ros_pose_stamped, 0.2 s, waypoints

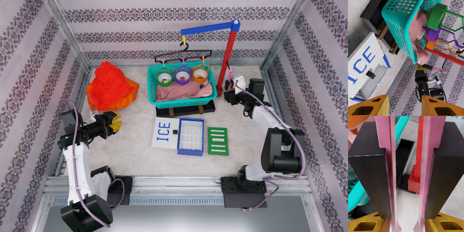R 418 -265 165, 75 36 -55, 42 -91 -1, 27. L 227 242 233, 62 -68 -39, 48 -6 88, 26. Camera -164 -4 945, 50 2 -87, 0 -100 -2
right_pose: {position: {x: 0.4183, y: -0.2654, z: 0.1652}, orientation: {x: -0.861, y: -0.188, z: -0.460, w: 0.109}}
right_gripper: {position: 0.0271}
left_pose: {position: {x: 0.2275, y: 0.2416, z: 0.2333}, orientation: {x: 0.719, y: 0.421, z: 0.117, w: 0.541}}
left_gripper: {position: 0.0263}

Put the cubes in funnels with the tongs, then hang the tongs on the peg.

right_pose: {position: {x: 0.4258, y: -0.2643, z: 0.1607}, orientation: {x: -0.862, y: -0.188, z: -0.457, w: 0.114}}
right_gripper: {position: 0.0249}
left_pose: {position: {x: 0.2274, y: 0.2415, z: 0.2333}, orientation: {x: 0.719, y: 0.421, z: 0.117, w: 0.541}}
left_gripper: {position: 0.0256}
